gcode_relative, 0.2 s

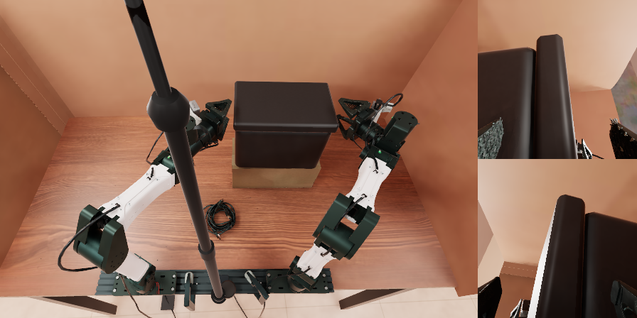R 426 -372 401, 81 59 -2, 11 -20 -97, 82. L 422 -20 397, 80 -60 0, -8 -11 99, 81. Camera -166 -41 1002, 56 -2 -83, -1 -100 1

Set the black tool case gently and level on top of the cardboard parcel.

T1 G91 G1 X-4.5 Y-6.4 Z-0.4 A0.0 B0.0 C0.0 S91.0
T2 G91 G1 X-4.2 Y6.8 Z-0.4 A0.2 B0.0 C-0.1 S91.2
